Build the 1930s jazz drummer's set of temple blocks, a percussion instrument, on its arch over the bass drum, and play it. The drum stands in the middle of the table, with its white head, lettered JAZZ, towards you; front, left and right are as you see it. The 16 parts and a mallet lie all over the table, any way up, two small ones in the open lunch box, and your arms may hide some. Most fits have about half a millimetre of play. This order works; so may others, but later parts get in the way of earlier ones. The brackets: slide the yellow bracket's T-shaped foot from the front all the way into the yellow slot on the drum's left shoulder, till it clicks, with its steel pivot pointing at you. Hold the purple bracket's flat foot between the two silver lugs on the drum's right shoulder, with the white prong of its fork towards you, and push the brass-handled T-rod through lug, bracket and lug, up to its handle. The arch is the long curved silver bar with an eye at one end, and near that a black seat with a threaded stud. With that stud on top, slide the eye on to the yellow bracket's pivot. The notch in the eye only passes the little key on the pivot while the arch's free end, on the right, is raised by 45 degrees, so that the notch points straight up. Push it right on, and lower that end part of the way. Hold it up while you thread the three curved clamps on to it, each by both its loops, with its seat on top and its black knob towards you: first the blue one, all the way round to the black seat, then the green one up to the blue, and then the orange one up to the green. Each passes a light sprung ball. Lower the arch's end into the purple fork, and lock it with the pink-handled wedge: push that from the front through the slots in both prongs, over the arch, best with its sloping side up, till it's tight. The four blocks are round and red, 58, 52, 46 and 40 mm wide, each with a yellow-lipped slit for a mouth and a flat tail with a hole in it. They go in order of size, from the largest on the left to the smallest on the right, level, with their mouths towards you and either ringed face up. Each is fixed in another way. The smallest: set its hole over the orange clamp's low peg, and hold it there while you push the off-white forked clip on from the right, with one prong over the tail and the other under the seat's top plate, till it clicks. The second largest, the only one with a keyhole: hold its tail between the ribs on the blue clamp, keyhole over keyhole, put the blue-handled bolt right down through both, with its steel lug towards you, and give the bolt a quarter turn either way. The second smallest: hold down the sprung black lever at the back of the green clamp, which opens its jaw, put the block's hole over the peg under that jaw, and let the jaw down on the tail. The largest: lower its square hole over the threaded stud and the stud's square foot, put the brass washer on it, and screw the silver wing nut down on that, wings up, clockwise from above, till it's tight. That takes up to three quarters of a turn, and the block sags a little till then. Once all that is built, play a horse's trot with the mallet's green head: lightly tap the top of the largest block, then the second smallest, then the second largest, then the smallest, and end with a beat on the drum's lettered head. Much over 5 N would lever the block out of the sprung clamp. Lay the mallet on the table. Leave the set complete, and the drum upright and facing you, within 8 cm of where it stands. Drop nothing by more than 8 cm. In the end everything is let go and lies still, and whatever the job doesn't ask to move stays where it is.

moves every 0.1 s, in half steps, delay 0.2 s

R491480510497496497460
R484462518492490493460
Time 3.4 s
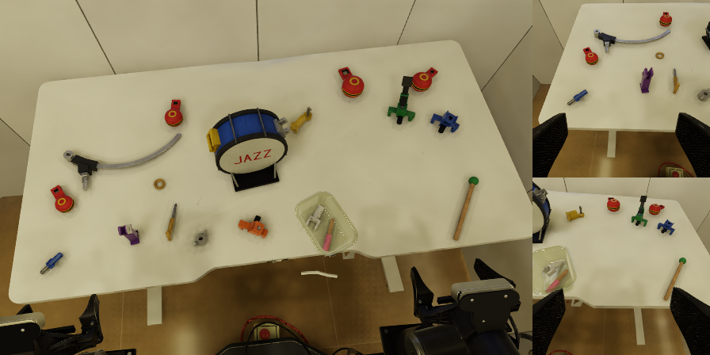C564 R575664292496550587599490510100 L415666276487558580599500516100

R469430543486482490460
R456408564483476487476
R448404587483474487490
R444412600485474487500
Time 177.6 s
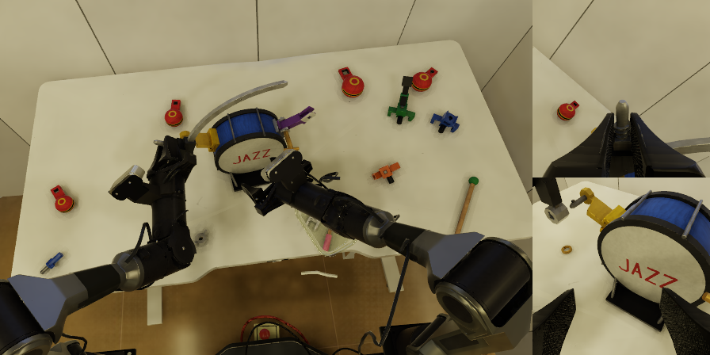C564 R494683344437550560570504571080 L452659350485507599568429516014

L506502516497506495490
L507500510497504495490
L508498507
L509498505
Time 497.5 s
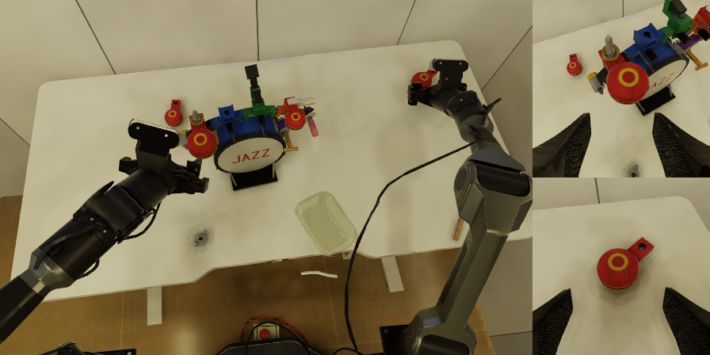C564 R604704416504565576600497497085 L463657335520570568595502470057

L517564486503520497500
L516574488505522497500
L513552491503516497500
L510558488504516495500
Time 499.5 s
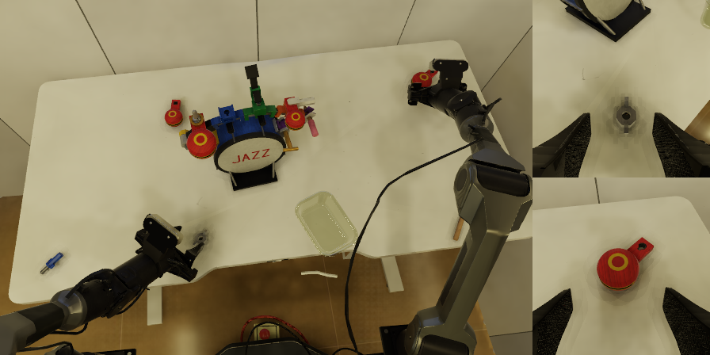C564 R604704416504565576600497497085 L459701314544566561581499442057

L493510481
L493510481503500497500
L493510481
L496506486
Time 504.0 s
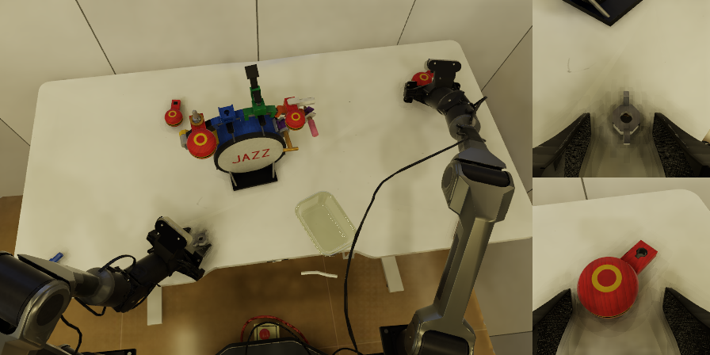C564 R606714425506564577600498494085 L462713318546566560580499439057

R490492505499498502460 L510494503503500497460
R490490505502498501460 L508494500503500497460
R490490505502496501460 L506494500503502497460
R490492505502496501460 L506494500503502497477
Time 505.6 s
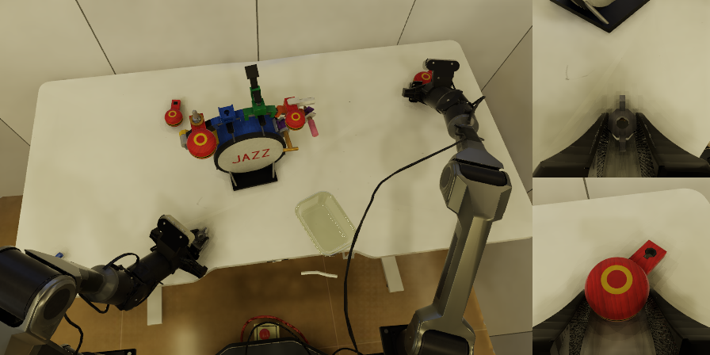C564 R606715426505564577600498495051 L463712319547564561579499439024

R495492503 L499502496
R494492505 L499502496
R493492504 L499502496
R495492503 L499502496
R495492503
R495492503
R495492503
R495492503
R495492503
R495492503
R497494503
R497494503
R497494503
R497494503
R497492503
R498492501
R499484502 L500490500
R499474502 L500480500
R500452500 L503456503
R502430499501500496490 L505436504496498501490
R512432495499498487490 L516424515492496506490
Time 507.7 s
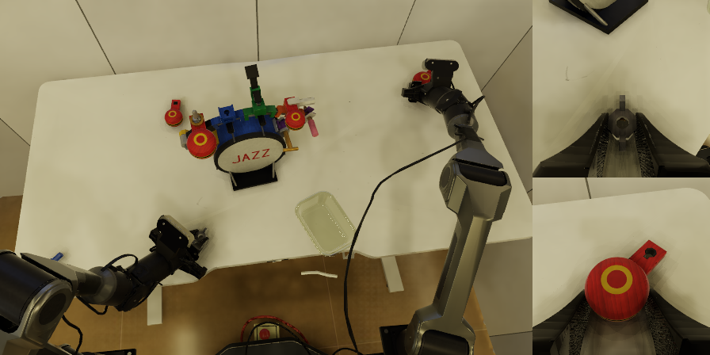C564 R605714426504565576600499495051 L463710318548564560579499439024

R521442492500496479490 L526422526487494509490
R522460488499496475490 L527428529487492511490
R525476484498496472490 L520424525487488511490
R526486481496494472490 L513418520488484511490
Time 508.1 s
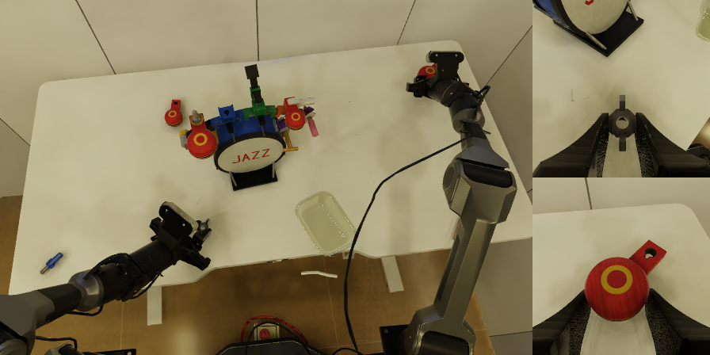C564 R607706424508565575599490498051 L468698321545568558580499440024

R528486481497494468490 L509412519488480511490
R522484488500496477490 L502436513493484508490
R522480490502496478490 L491432508496482507490
R520478489501492475490 L486422506498478508490
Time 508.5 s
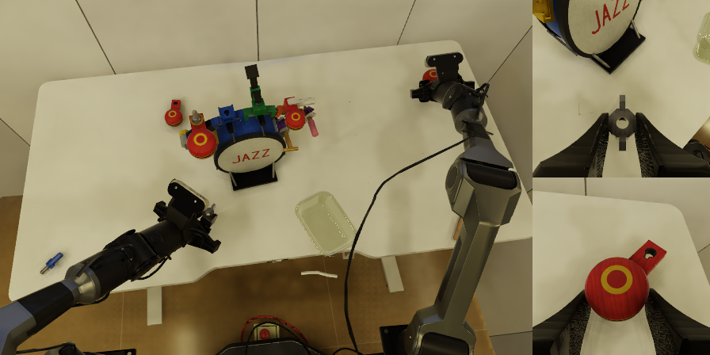C564 R610707421515567572597474504051 L471686324536574556584500445024

R523478486500490471490 L485406508498474506490
R517478490502492478490 L486428506501480504490
R515476492502492478490 L479428502501478502490
R513476489501488475490 L473422500501474502490
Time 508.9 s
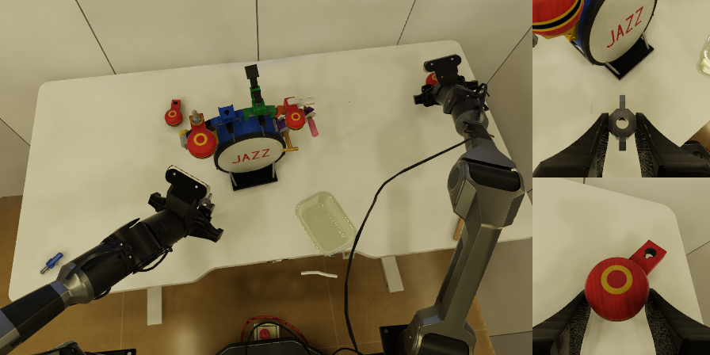C564 R612707418519567572593464509051 L469675325528576558589503454024

R515476485501486469490 L467406499503470503490
R513478491503488476490 L473428500504478501490
R510478493502488478490 L468428497504476499490
R507478490502486478490 L463424491504472499490
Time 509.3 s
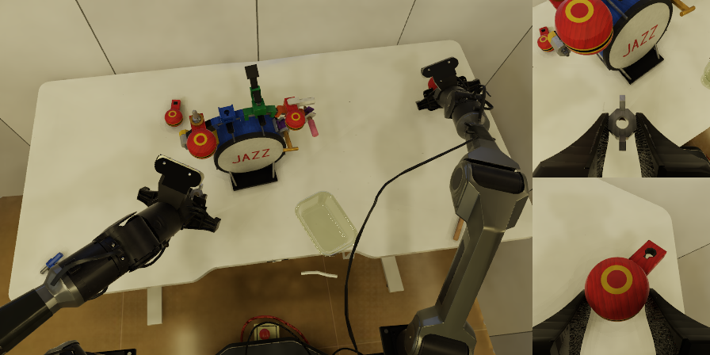C564 R614706416522566572586452517051 L466665325519576562593505465024

R506476487501482473490 L455408489505468497490
R507478492502486480490 L463430491505474497490
R507476490501482475490 L468436510507468496490
R505476483501478469490 L471434527508462494490
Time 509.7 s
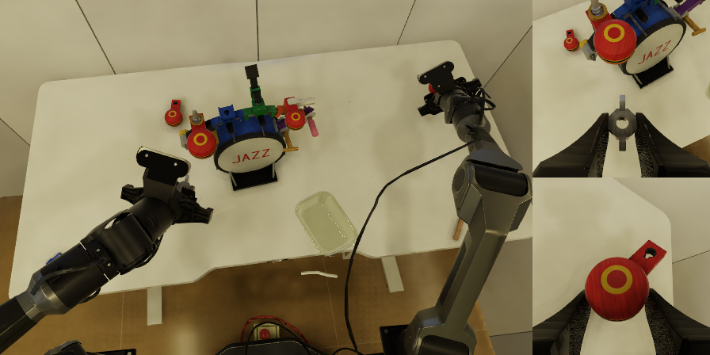C564 R613705413522564573579444525051 L462654323511575565597505477024

R504476478499476466490 L486446554510458493490
R506478481501478469490 L502470571510462495490
R505478483500478471490 L510488580509464496490
R505478483500478473490 L511492584509464496490
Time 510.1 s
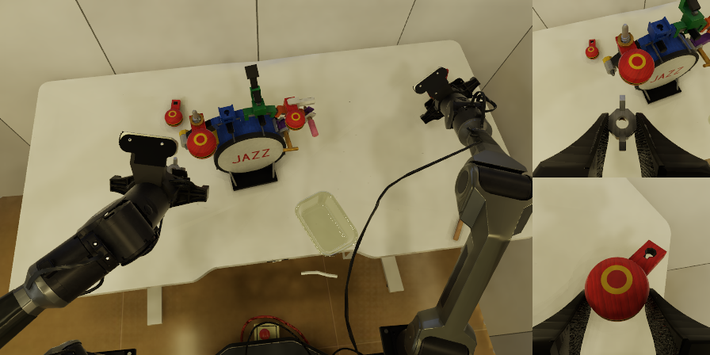C564 R612704410522563574566434536051 L462647330502572570600503495024

R503478482500478473490 L508488588512464495490
R503480482501480473490 L508488588512464495490
R505480489503488482490 L499488560509474496490
R504480485502484480490 L498488551507476498490
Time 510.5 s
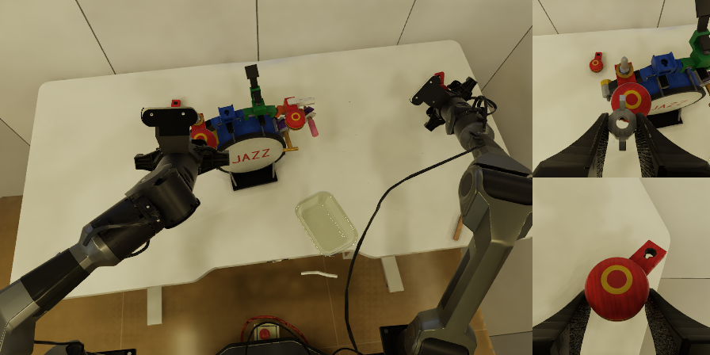C564 R612703407521562576549427547051 L467648344492568573599500511024

R502480478500478471490 L497486553507474496490
R500480471500472465490 L493486540507478498490
R498480470499470460490 L486488521504486499490
R499480468499470460490 L481486507502490501490
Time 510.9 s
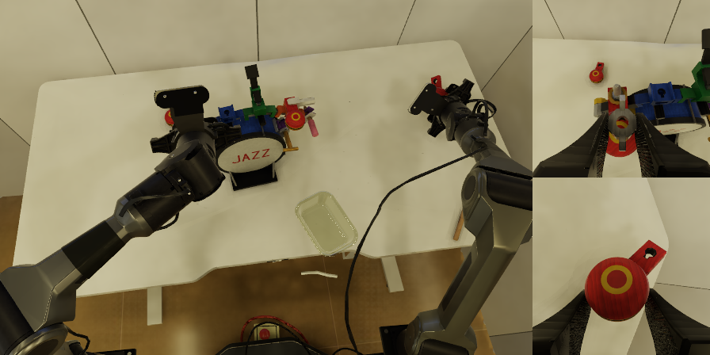C564 R611702403520561577534422553051 L469648352486566574598498521024

R497480468499470460490 L482484505502492501490
R497480466499470460490 L482486503502492501490
R495480465499470460490 L482488503502492501490
R493482465499470460490 L482488503502492501490
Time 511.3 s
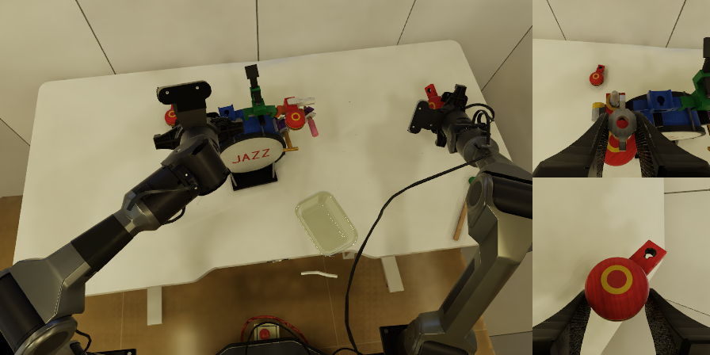C564 R609701397518559578505420560051 L469648353485566574598498522024

R489482466501470461490 L482488503502492501490
R485484465500468463490 L482488503502492501490
R481486463500466465490 L482488503502492501490
R474488461499464466490 L485490502
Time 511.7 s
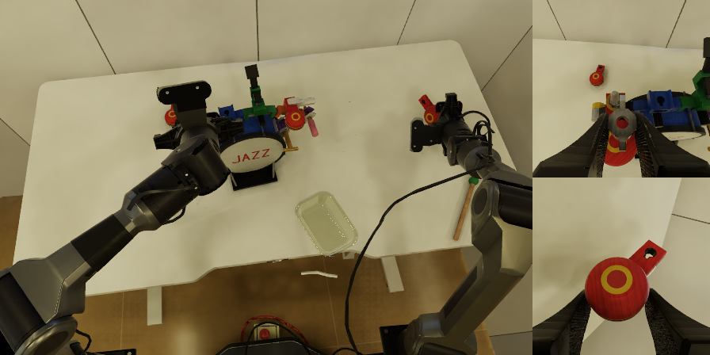C564 R607700391516558580478423560051 L469648353485565574597498522024

R465492461499462468490 L489494501
R458494459500460473490 L494496500
R453498455499458475490 L496496499
R445502451498456477490
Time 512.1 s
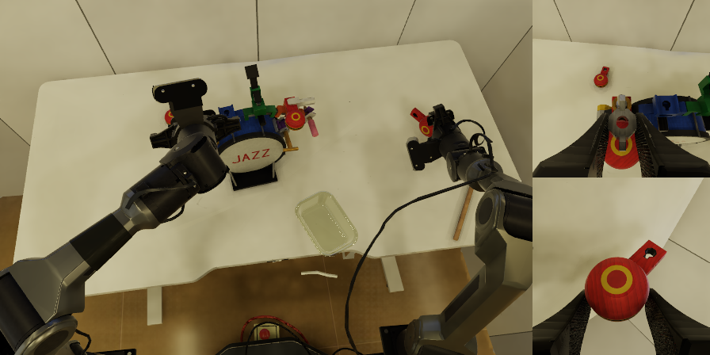C564 R601700384508558581453430554051 L467647353482565574597498525024

R442506448495454480490
R441508445495454482490
R441510444496456486490
R458506457498470493490
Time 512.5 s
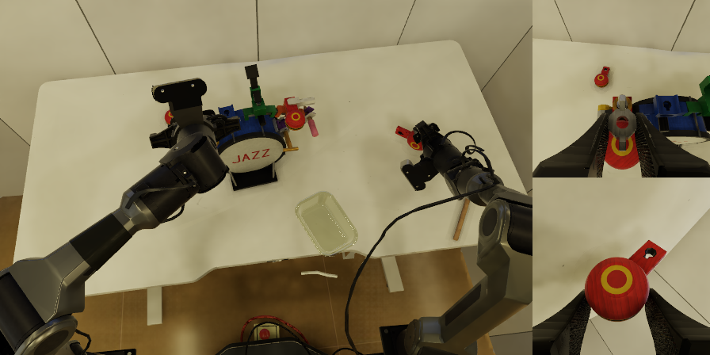C564 R592701375494560579431440540051 L467647353482565574597498525024

R464506460497476495490
R467506463497478497490
R469506464497480497490
R472506467496482499490
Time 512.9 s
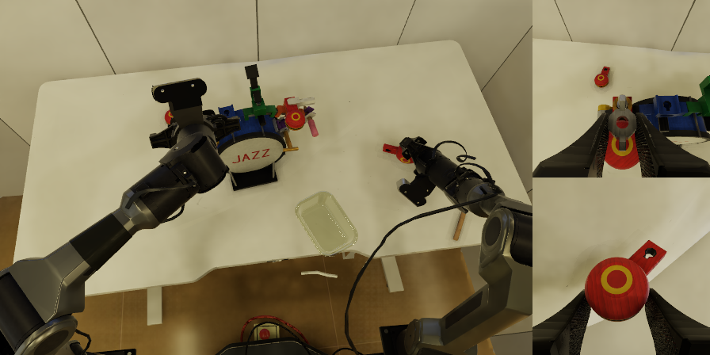C564 R585703368484563576422444529051 L467647353482565574597498525024

R479504473498486499490
R483502479498490499490
R485502481498490499490
R487502482498492501490
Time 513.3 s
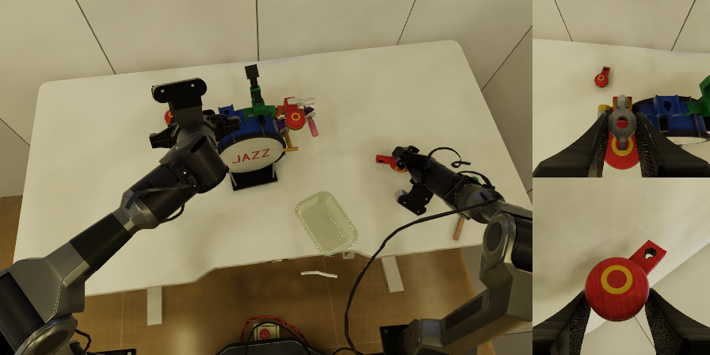C564 R581704364478565573418447523051 L467647353482565574597498525024

R487502482498492501490
R487502482498492501490
R489502482499494502490
R491500487
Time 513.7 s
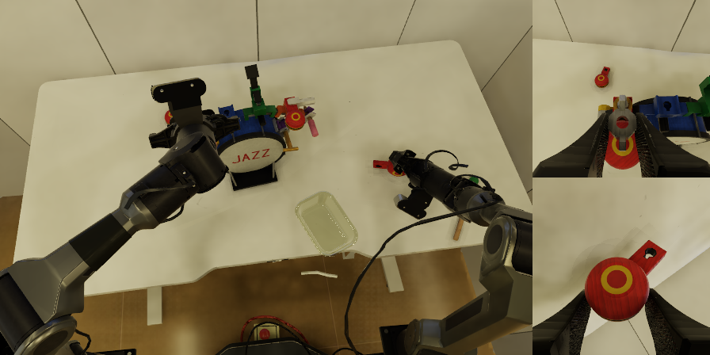C564 R579705362475566571417448519051 L467647353482565574597498525024

R496500493
R499498496
R499496496
R499498496
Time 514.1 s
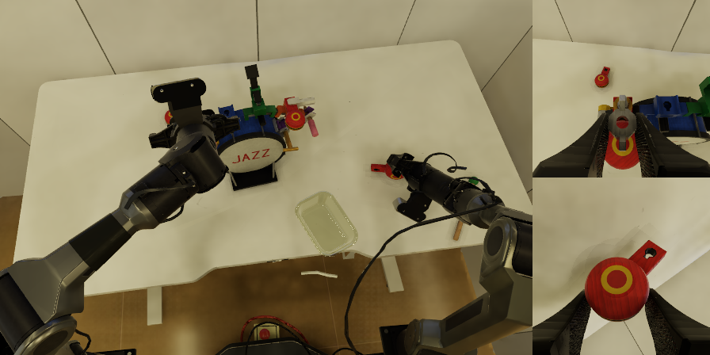C564 R578705361474566570416448518051 L467647353482565574597498525024

R499498496
R499498496
R499498496
R499498496
R499498496
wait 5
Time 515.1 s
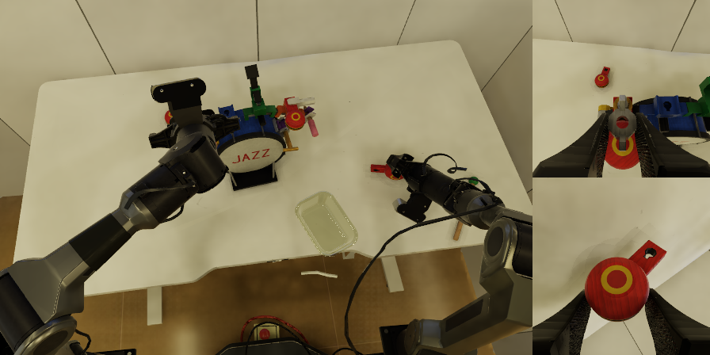C564 R578705360474566571417447518051 L467647353482565574597498525024

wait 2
R500512500 L498504514
R500524500 L495508526
R500528500 L495514532502502501490
R500530500 L501520532
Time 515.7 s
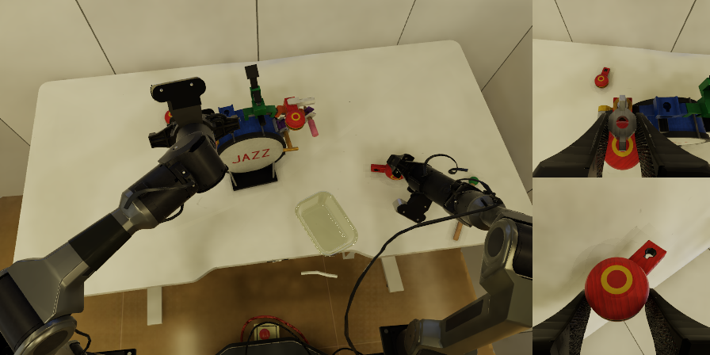C564 R578705360474565572417447517051 L466646354482564574596497526024

R501526498 L506522529
R501520498 L509518519501506502490
R499518498 L509516519
R499518498 L509516519
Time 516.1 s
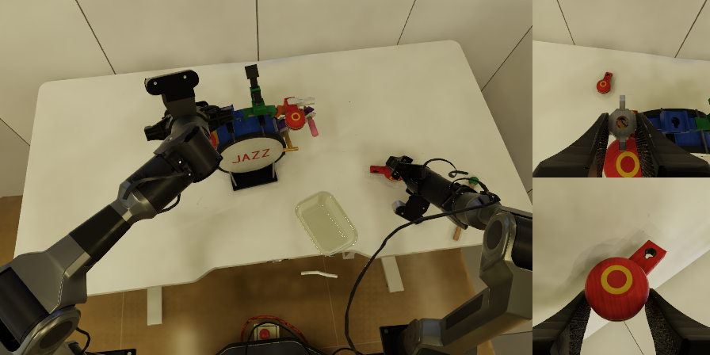C564 R579707361474565572417447517051 L464647358481564575596497527024

R499520498 L507520521
R497520497 L506520523
R497520497 L507516519
R497516497 L511512513
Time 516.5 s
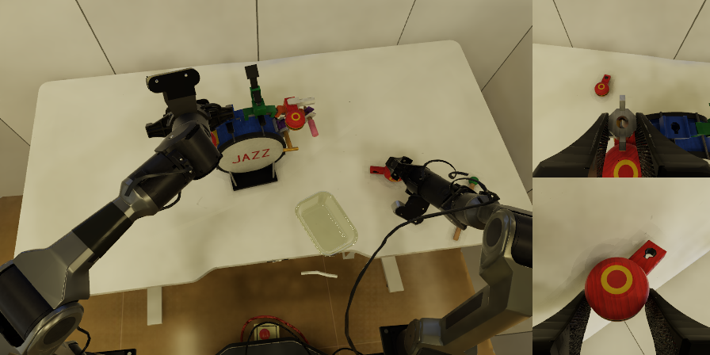C564 R579708361474564572417447517051 L464648360481563575596497527024

R497514497 L512512510
R497514497 L513510506
R497514497 L513512506
R497514497 L513512506
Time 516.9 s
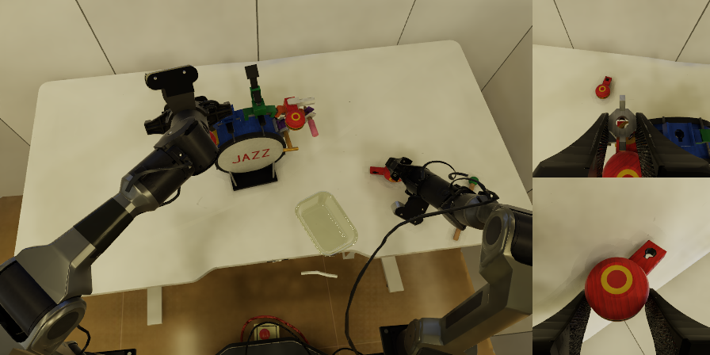C564 R579709361474564572417447517051 L463648362481563575596497527024

R497514497 L511512505
R497512497 L511512505
R497512497 L511510505
R499512498 L511510505
R499512498 L511512505
R499512498 L511512505
R499512498 L511512505
R497512497 L511512505
R499510496 L511512505
R499510496 L509510505
R499510498 L506506502
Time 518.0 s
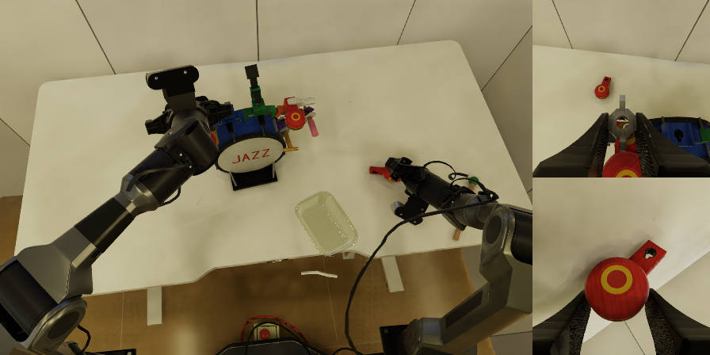C564 R578709361474564572417447517051 L464649362482563575597497526024

R499510498 L504502501
R499510498
R499510496
R499510496
R499510498
R499510498
R499510498
R499510496
R499510498
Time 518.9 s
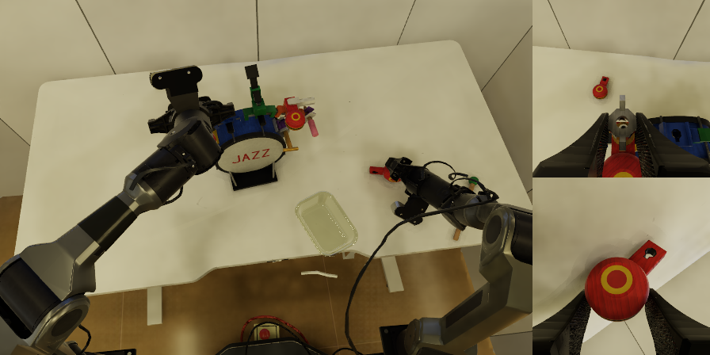C564 R578709361474564572417446517051 L465650362482563575597497525024

R498504499
R500500500500500500490
R500502500500500500516
R500502500500500500516
R500502500500500500513
hold
R499496502
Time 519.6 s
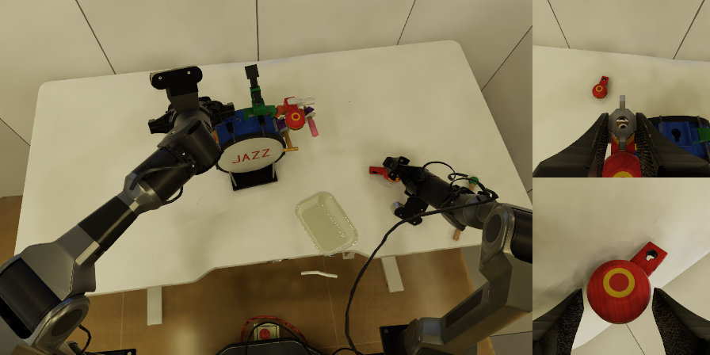C564 R578710361473565572417446518065 L465650362482563575597497525024

R499496502
R500496500
R500496500
hold
R499496502
R499496502
R500496500
hold
R499496502
hold
R500496500
hold
hold
R499496502
hold
hold
R500496500
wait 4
R504484487 L500504500
R509476476 L501506498
R509474476 L502506501
R507474477 L500510500
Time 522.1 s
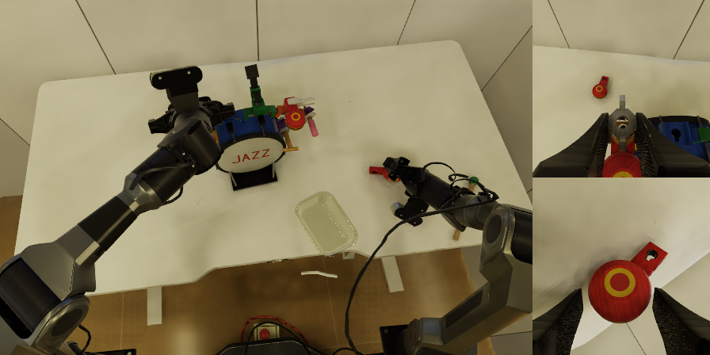C564 R579708359474564572418446518066 L465650363482563575597497525024

R506476479 L501512498
R508478479 L501512498
R507482481 L498510499
R507484483 L498510499
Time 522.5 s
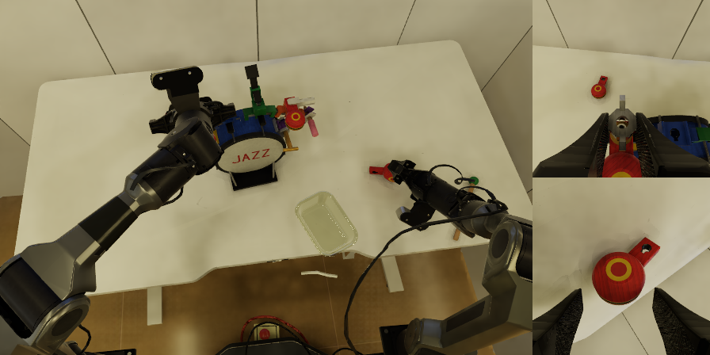C564 R580705356474564572418446518066 L465650363483564575597497525024

R503488490 L498514499
R501490496 L498518499
R501492498 L498520499
R501494498 L498520499
